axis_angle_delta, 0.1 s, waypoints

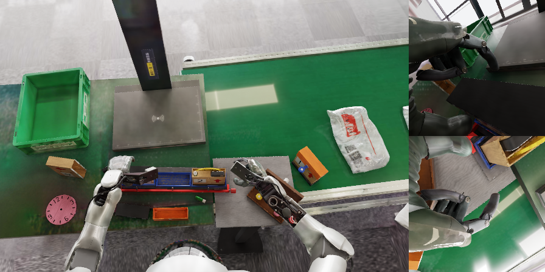R 461 -169 141, 3 73 -68, 100 -3 1, 58, tips 23 105 123, 22 173 124, 2 108 56, -15 114 66, -36 110 60. L 477 265 132, 0 0 -100, -100 4 0, 70, tips 22 -101 130, 23 -184 126, 2 -109 60, -15 -115 69, -37 -114 64. Camera 73 -34 1300, 43 -1 -90, -3 -100 -1

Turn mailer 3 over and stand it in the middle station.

right position: 0.0 -0.1 0.0; rotation: 0.53 0.63 -0.56 0.1; gripper: 6.2; thumb: 0.0 0.1 -0.1; index: 0.0 -0.1 0.0
left position: -0.2 -0.3 -1.0; rotation: -0.76 0.48 0.44 0.5; gripper: 7.4; thumb: 0.0 -0.1 0.0; index: 0.0 0.0 0.0; middle: 0.0 0.0 0.0
